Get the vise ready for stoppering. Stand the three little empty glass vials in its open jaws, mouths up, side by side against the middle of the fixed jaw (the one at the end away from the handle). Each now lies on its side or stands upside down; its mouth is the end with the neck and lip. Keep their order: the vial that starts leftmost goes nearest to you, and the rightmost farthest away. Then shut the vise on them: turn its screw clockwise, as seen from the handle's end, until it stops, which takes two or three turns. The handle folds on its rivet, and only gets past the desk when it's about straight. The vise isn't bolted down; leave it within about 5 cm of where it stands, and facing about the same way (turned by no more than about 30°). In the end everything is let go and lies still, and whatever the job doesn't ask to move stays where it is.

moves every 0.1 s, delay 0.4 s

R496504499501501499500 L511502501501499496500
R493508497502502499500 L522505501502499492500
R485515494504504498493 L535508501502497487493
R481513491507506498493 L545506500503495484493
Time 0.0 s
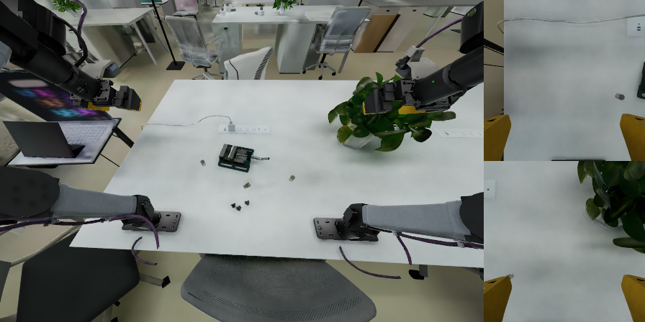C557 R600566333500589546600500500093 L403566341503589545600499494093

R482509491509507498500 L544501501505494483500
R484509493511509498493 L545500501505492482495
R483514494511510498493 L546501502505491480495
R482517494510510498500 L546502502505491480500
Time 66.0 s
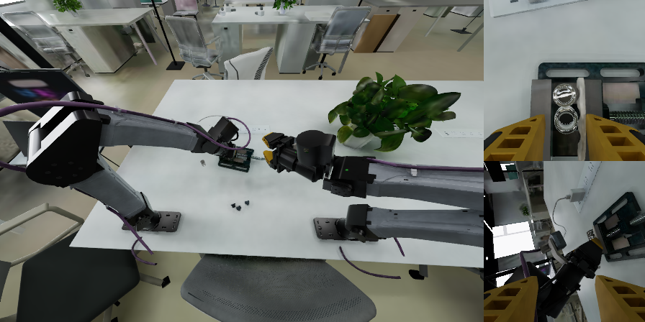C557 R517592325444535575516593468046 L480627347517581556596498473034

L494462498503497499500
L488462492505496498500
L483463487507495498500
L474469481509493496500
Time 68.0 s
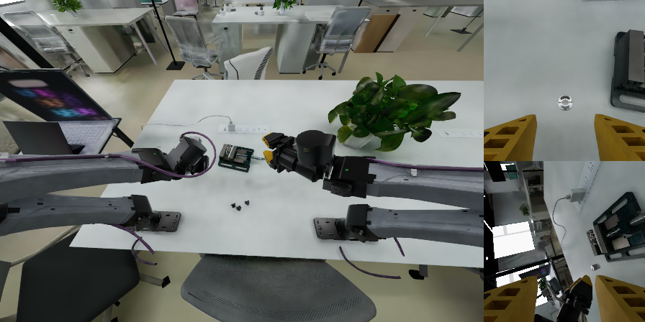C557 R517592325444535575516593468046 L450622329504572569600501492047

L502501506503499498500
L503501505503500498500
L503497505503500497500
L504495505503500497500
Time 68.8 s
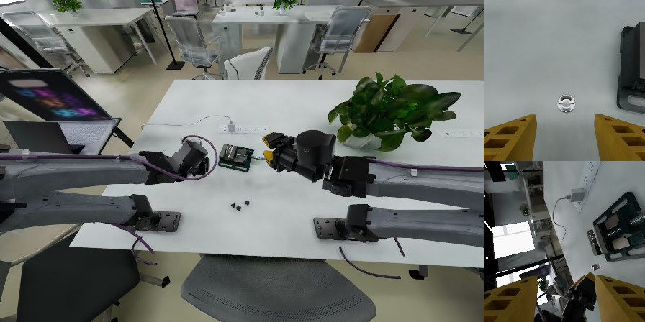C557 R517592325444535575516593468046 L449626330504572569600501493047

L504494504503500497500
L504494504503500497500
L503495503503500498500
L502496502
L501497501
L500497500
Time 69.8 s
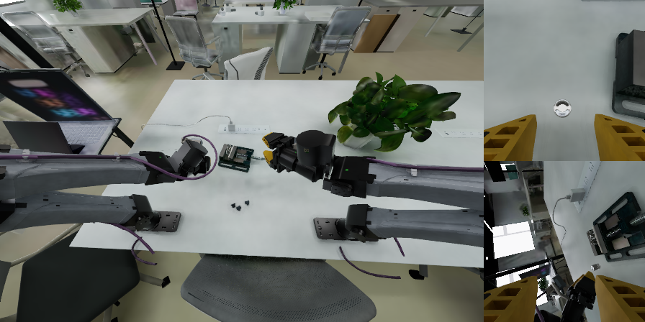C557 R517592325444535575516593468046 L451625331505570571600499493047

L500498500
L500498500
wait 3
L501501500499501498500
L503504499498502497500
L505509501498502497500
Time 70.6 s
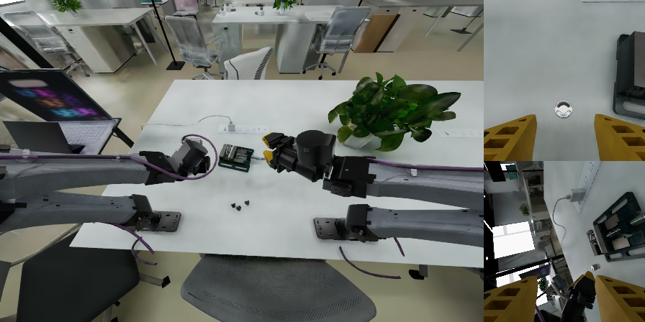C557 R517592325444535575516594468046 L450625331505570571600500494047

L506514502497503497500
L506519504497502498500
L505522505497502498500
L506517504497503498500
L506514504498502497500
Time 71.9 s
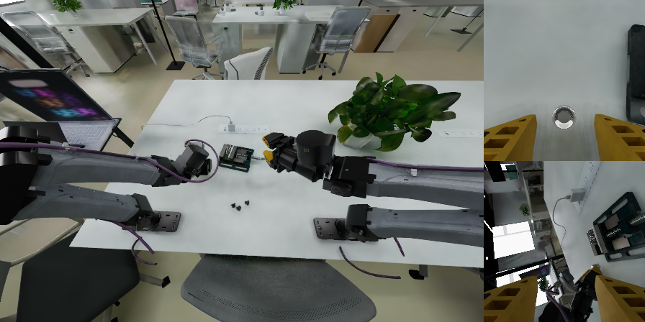C557 R517592325444535575516594468046 L450632334506569572600498494047

L500504501
L500504501
L500504501
L500504501
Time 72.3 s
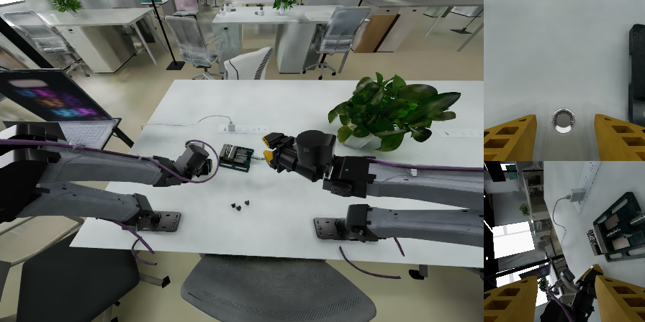C557 R517592325444535575516594468046 L450634334505569572600499494047

L500504501
L500504501
L501504501
L502502500
L503501500
L504500501
L504500501
L504500500
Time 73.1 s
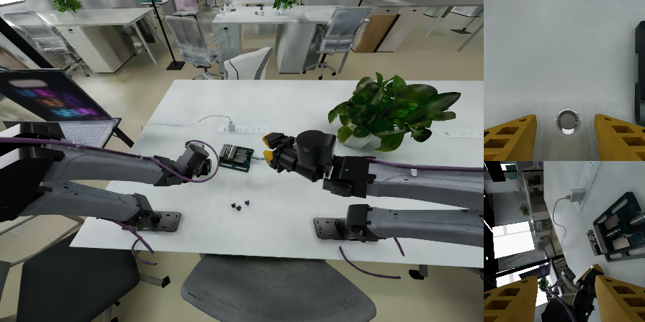C557 R517592325444535575516594468046 L449635334504570571600500494047

L503500500
L503499500
L503499500
L503499500
L503499500500501499495
L504499500500501499495
L503499500500501499492
L503499500500501499492
L503499500500501499492
L503499500500501499492
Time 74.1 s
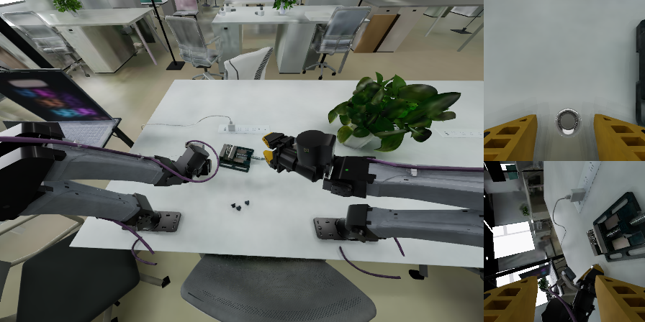C557 R517592325444535575516594468046 L449635334504570571600500494043

L503499500500501499492
L503500500500501499492
L503500500500501499492
L503500500500501499492
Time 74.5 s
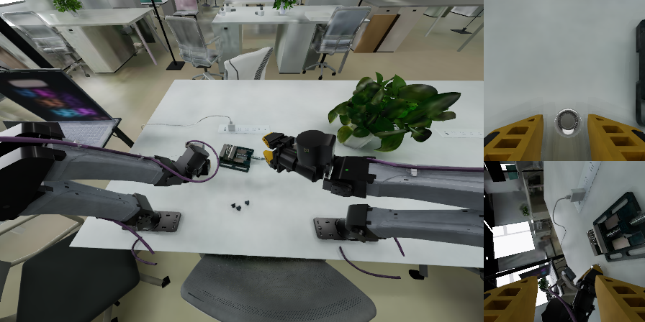C557 R517592325444535575516594468046 L449635334504570571600500494032

L502500500499501499492
L502500499499501499492
L501500500499500499495
L501500500499500499495
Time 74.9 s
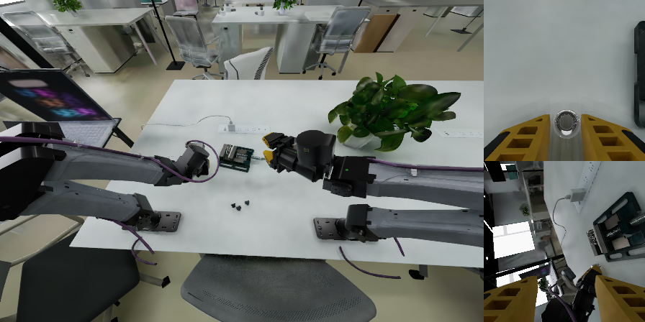C557 R517592325444535575516594468046 L450634335505570572600500494021

R497501500 L504491502500500499506
R494502499 L506481504501500498500
R492502500 L506471503500499497500
R491503501 L504464501499499496500
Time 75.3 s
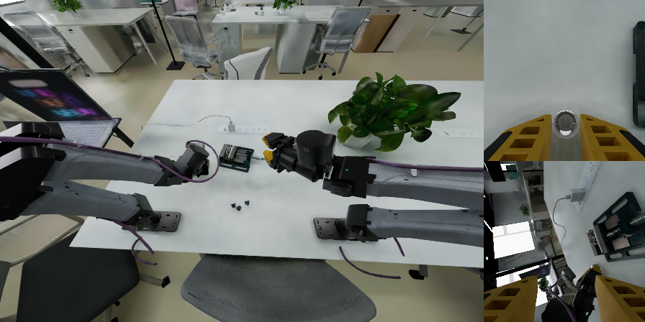C557 R517592325444535575516594468046 L450634335505570572600500493020

R487504501 L501467497495498495500
R486504501 L497475494490496495500
R482504501 L495486492484494493500
R480505502 L496494491479493490500
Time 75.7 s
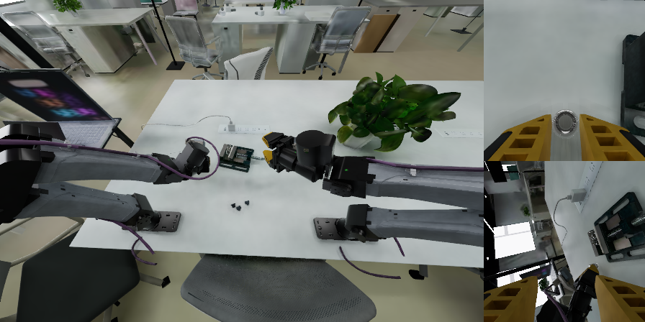C557 R516592325444534576515594469046 L453627337508567574600496493020

R478506502 L498499489476492487500
R477506502 L500500487475492485500
R476506501 L503501486475492484500
R475506502 L504502485474492483500
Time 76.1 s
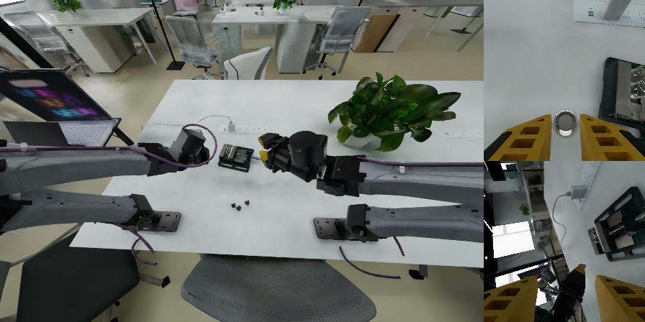C557 R512593326444535575516594469046 L453619338510572569599488498020

R475507502 L505502485473491483500
R475508502 L506500485473491483500
R474509501 L507499485473492482500
R474509501 L507498484473492482500
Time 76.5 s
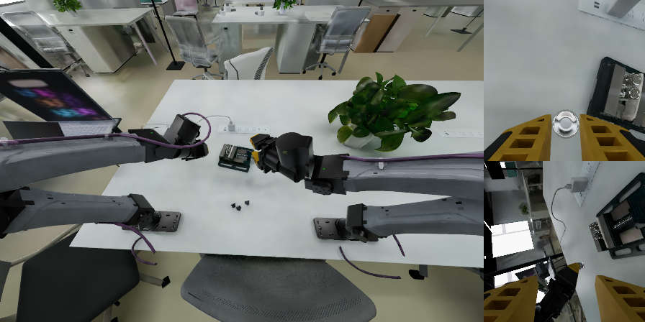C557 R504595326444535575516594469046 L453617338518581556596473509020

R474510501 L507498484473492482500
R475511501 L509496483473492482500
R475512501 L510495483473492481500
R475512500 L510494483473492481500
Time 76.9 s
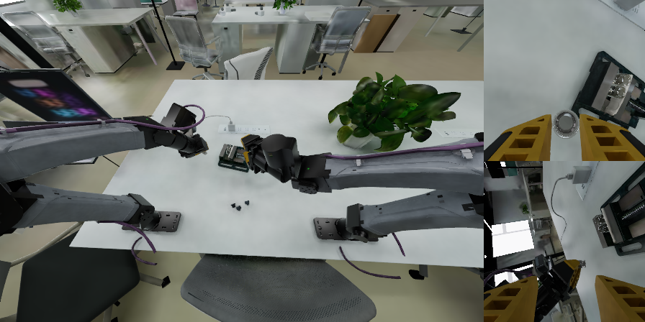C557 R497596326444534575516594469046 L454616338528587541589460524020

R476513501498501499500 L509493484473491481500
R478513501 L510492484472491481500
R479514502 L510490484472492481500
R481517502499501498500 L511489484472492480500
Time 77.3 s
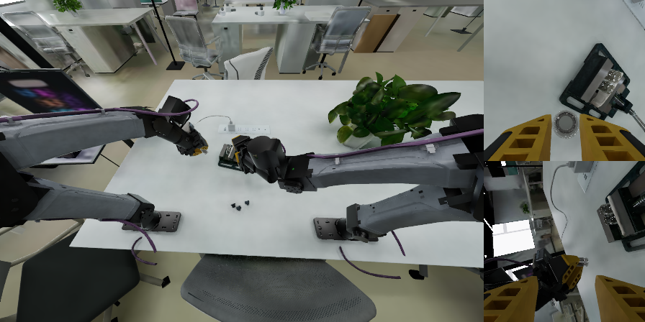C557 R489597327444534575515594469046 L456615338540587527578452539020

R481518502499501497500 L511488484472492480500
R481518502499501497500 L511488484472491480500
R484516503 L511486486472491479500
R486516504 L511484488472491478500
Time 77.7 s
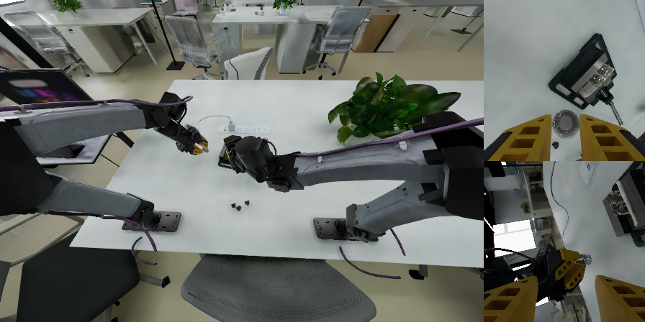C557 R482598328444534576515594469046 L457613338553583515566448555020

R489517506 L512483489472491478500
R490517507 L512483490473492479500
R493516506 L510485489477494483500
R493515504 L509486488477494483500
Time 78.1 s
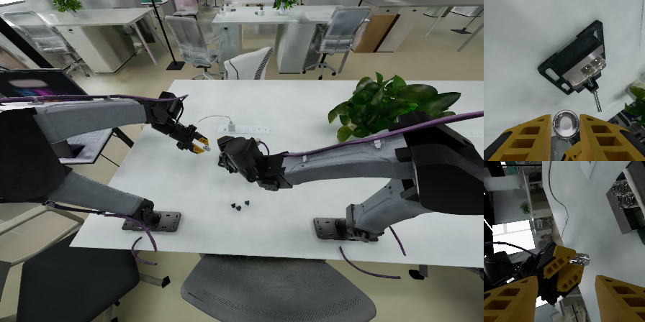C557 R478600329444534576515594469046 L459611338566575506551449570020

R493515503 L508487487475493482500
R493515503 L507489488472492481500
R494516503 L506493489471491481500
R494513503498500498500 L505495490475493485500
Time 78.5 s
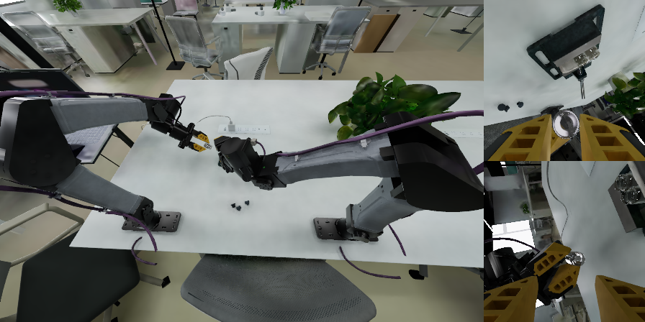C557 R475601330444534576515594469046 L461609338577564500539454580020

R494510503499500499500 L503496492481494489500
R495510502 L503496492486496492500
R497513501 L503497492489498494500
R498515501498500498500 L503498491490499494500
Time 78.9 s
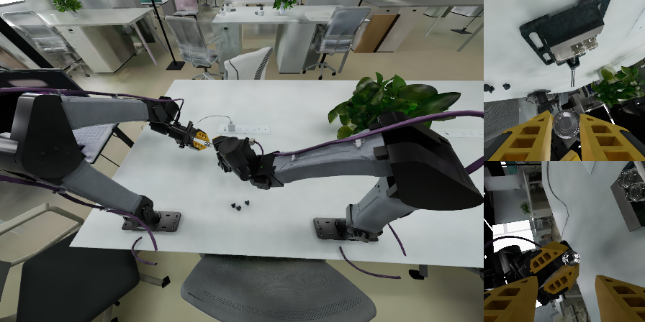C557 R473601331444533576515594469046 L461608338585552496526463589020

R498515501498500497500 L503498492490499495500
R498515501498500497500 L502498492490499495500
R498515501498500497500 L502498492490499495500
R498516501498500497500 L502498491490499496500
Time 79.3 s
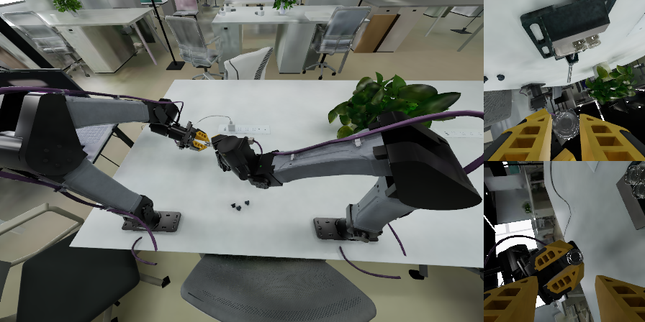C557 R473599331444532576513594470046 L462607338587550496523466591020

R498516501498500497500 L502499491490499496500
R499514501498500497500 L502499491491499496500
R499511501 L502499491491499496500
R499511501 L502499491491499496500
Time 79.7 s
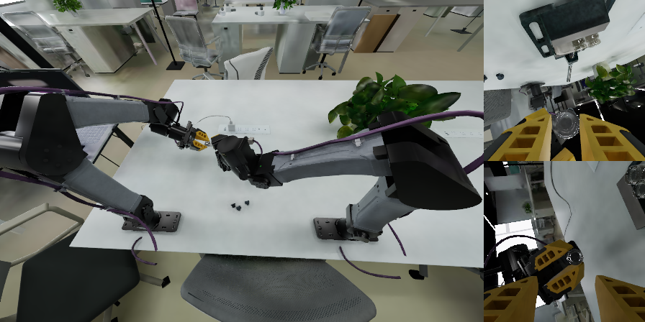C557 R473600331444532576513594470046 L462607338587549496523466591020

R500511501 L502498491491499496500
R500511500 L502498491491499496500
R500511500 L502498492492500496500
R500511500 L501499493493500497500
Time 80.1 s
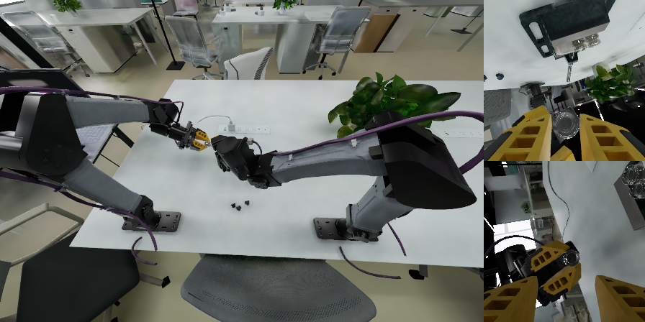C557 R472600331444533576514594470046 L462607338587549496523466591020

R500511500 L501499493493500497500
R500511501 L501499494493500497500
R500511500 L501499494493499497500
R500509500 L501499494493499497500
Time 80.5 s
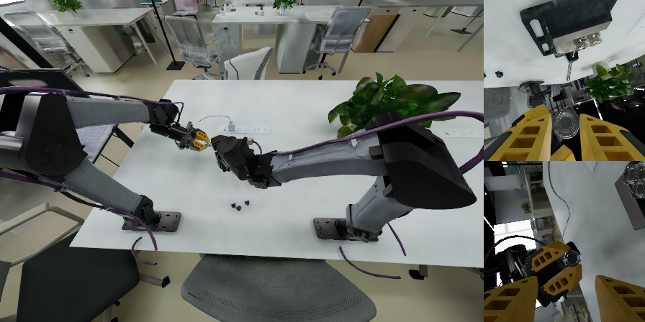C557 R472600331444533576514594470046 L462607338588548496522467592020

R500506500 L501499494493500497500
R500506500 L501499493493500497500
R500506500 L501499494493500497500
R500506500 L501499494494500497500
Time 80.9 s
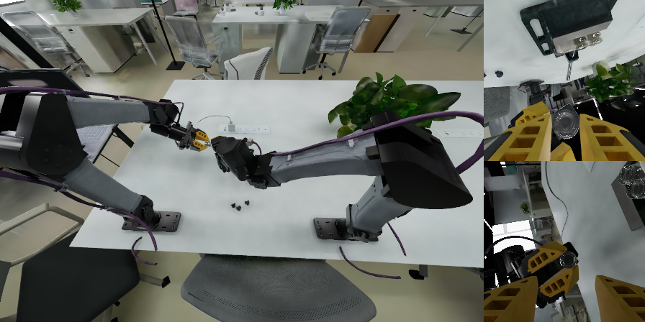C557 R472602331444534576515594469046 L462607338588548496522468592020

R500506500 L501499494494500497500
R500506500 L501499494494500498500
R500505500 L501499494494500498500
R501504500 L501499494494500498500
R501502500 L501499494494500498500
R501502500 L501499494494500498500
L501499494494499498500
L500499494494499498500
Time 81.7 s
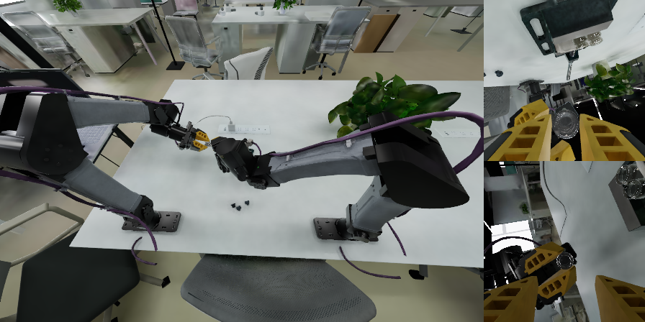C557 R472603331444534576515594469046 L462607338588548496522468592020

L500499495495500499500
L500500495496500499500
L499500495496500500500
L499500496496500500500
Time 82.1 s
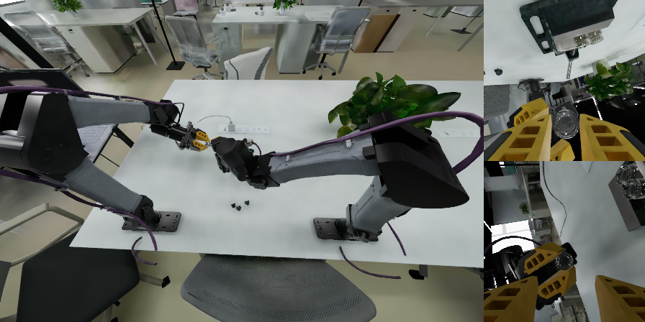C557 R472603331444534576515594469046 L462607337588546495522469592020

L499500496496500500500
L499500497497500500500
L499499497
L500499497
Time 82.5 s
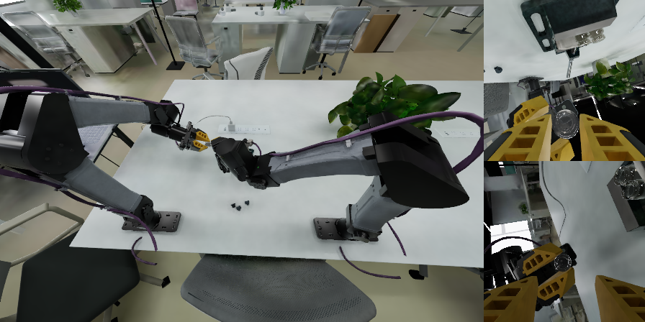C557 R472603331445535576516594468046 L462606337589546494522470593020

L500499497
R499500501500499500495 L500499497
R498500502500499500495 L499499497
R495501505500499500494 L500499497
R492503507 L500499498
R489505509 L500499498
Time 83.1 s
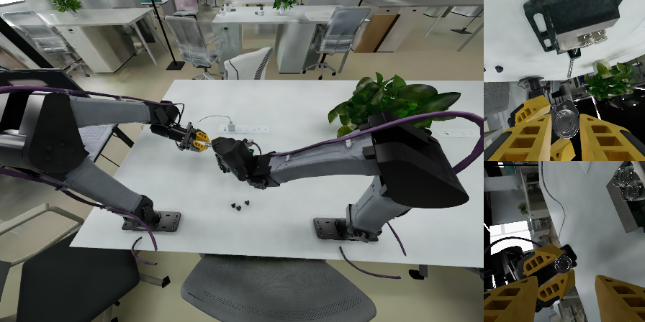C557 R472603332445535576516593468044 L462607337589546494522471593020

R489506508 L500499498
R490505506 L500499498
R491503505 L500499498
R491502505 L500499498
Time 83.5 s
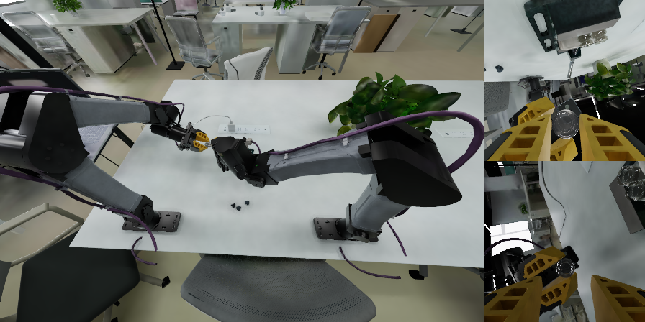C557 R471604334445535575515593468038 L462607337589546494522471593020

R491503505
R493503504501499498500
R494502503501499499500
R495500503
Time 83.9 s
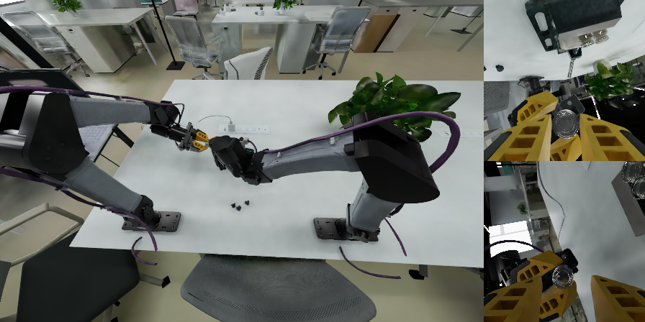C557 R468605336445535575515593467038 L462607336589546493522472594020

R496500502
R497501501
R498502500
R498502500
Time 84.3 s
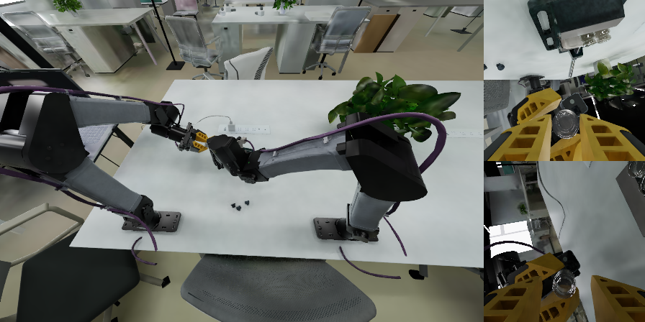C557 R467606337444535575515593467038 L462607336589546493522473594020

R499502500
hold
hold
hold
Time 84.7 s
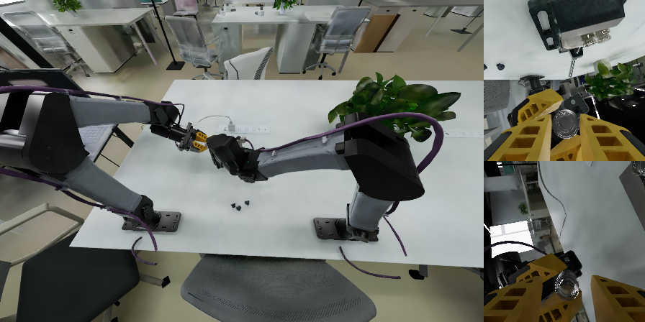C557 R466606337444535575515593467038 L462607336589546493522473594020

R499500500501500499495
R499500500501500499495
R499500500501500500492
R499500500501500500492
R499500500501500500492
R499499500501500500492
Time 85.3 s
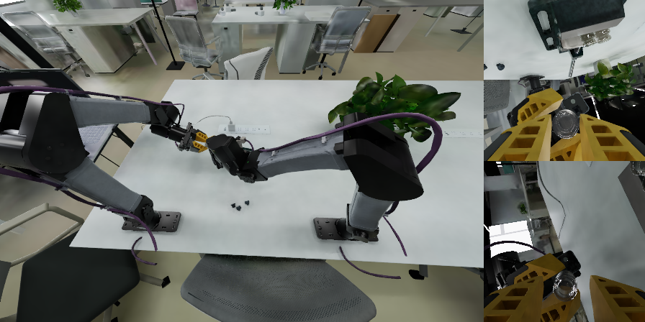C557 R466606337444535575515593467034 L462607336589546493522473594020

R499499500501500500492
R500499500501500500492
R500500499501500500492
R500500499501500499495
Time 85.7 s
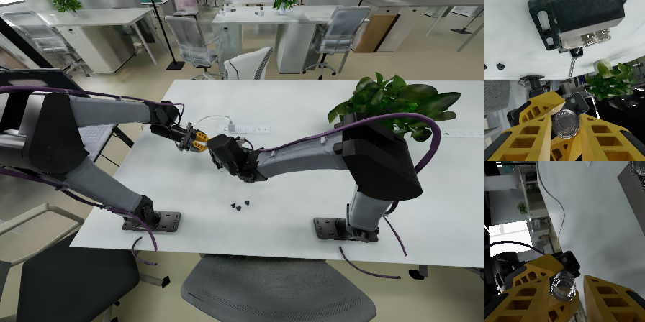C557 R466606337444535575515593467022 L462607336589546493522473594020

R500500499501500500495
R500500499501500500506 L500500501500500500530
L500500501500500500530
L500500500500500500518
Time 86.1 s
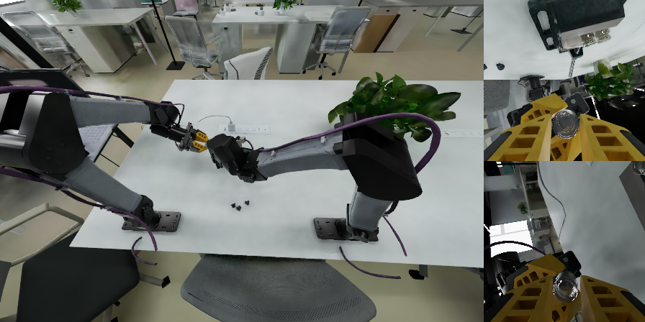C557 R466606337444535575515593468019 L462607336589546493522473594020

hold
hold
hold
R505496497 L496496504503500500500
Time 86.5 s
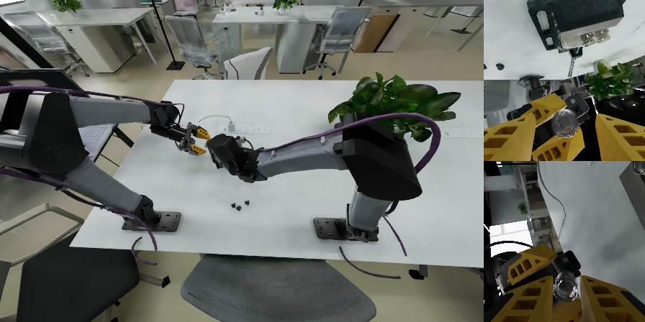C557 R466606337444535575515593468019 L462606336589546493521472594049

R510492495 L492491508505501500500
R513493495 L482491509506501501500
R515491495500500500500 L475495506505502502500
R515482495501499500500 L475503501507506504500
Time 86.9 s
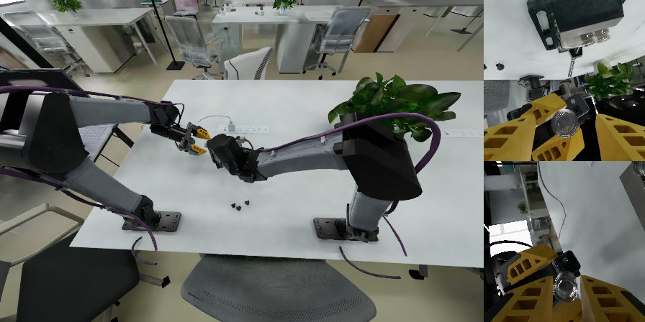C557 R466606337444535575516593468019 L462606336589546493521472594049

R515475495 L479506497510509505500
R512468497502499500500 L486507496516513505500
R509467500502498499500 L489507496519515506500
R509474501501497495500 L490509498522516506506
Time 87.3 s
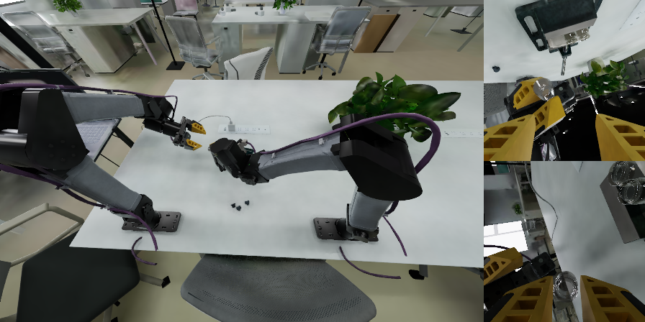C557 R469611336446539575520592467019 L456603341589546498520466592049

R509478501500497492500 L491509500523517506506
R508481501500496490500 L490510500523517506506
R507483501499496488500 L490510501523517506500
R507490501498495485500 L490510500523517506500
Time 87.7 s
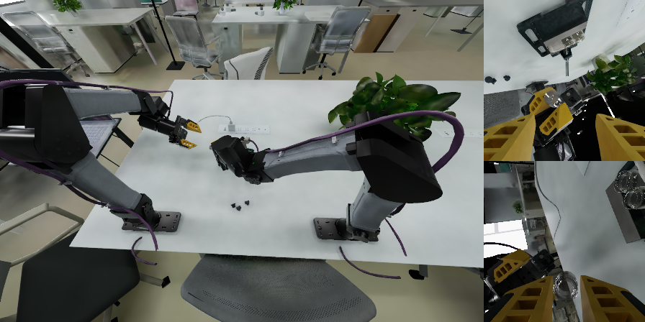C557 R471607336446539574523592468019 L453602341588548496530451582051

R507496501497495483500 L490509500523518506500
R508499501497495483500 L490509501523518506500
R509502500497495482500 L490509501523518506500
R510504500497495481500 L490510500523519506506
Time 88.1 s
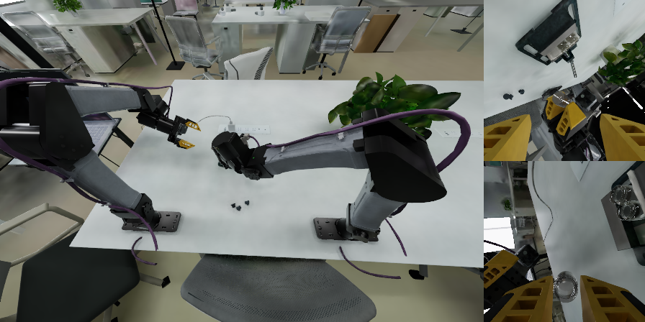C557 R472607337449546572535588469019 L451603343586551495542435564057

R511505500497495481500 L489509500523519506506
R511507501496496480500 L489509501523519506506
R512511501496496479500 L489509500523520505500
R513511501496497479500 L489509500522520505500
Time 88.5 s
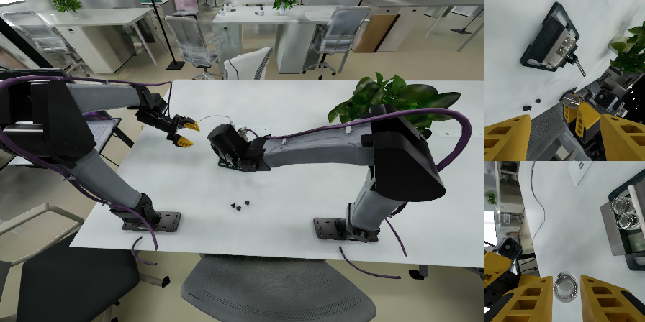C557 R473606337453554570549582470019 L450603344584554494551424541059

R515511501497497478500 L489510500522520505500
R517509502497497478500 L489509500522520506500
R518507503498498478500 L489509499521521506500
R519507504498498477500 L489508500521521506506
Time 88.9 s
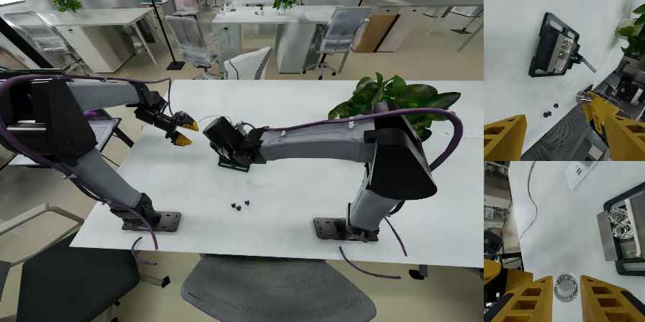C557 R473606338459561568562573471019 L448603346582557493557419514065

R519507503498498477500 L488509500521522505506
R520508503498498477500 L488509499520522505506
R521508503498499477500 L488509498520522505500
R522507503498499476500 L488509498520522505500
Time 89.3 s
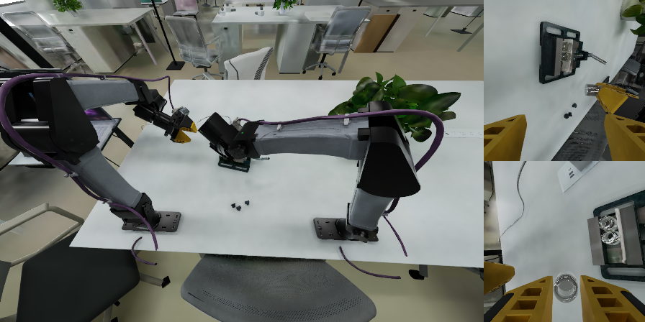C557 R474607339466568565574562474019 L446603347580560492559420486068

R522506503499499476500 L488508498520522505500
R523505503499498476500 L488508499520523505500
R524505502499498476500 L488508498519523505500
R523505502498498476500 L488508498518523504506
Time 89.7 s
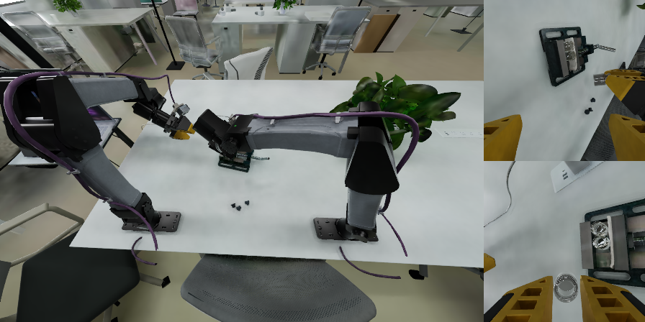C557 R475608340474574562584549476019 L444604348577563491555427459073

R523504502498498475500 L488508497518523504506
R524504501498498475500 L488508497518524504506
R525504500499498475500 L488508496518524504500
R526505499498498475500 L488508496517524504500
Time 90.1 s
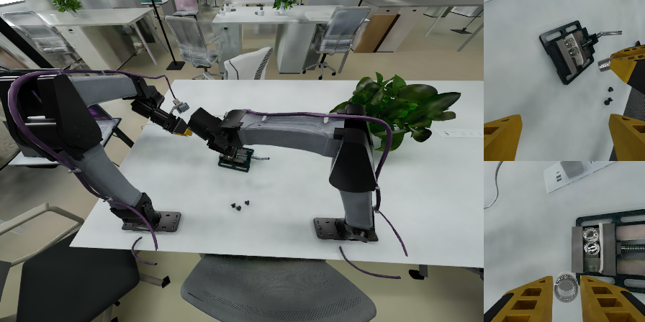C557 R476609340484578561592535480019 L442603350574566490546439436076

R525504499498498475500 L488508496517524504500
R524507498497497477500 L487508496516524504500
R524509496497498478500 L487507496516525504500
R523515495497498480500 L487507496516525504506
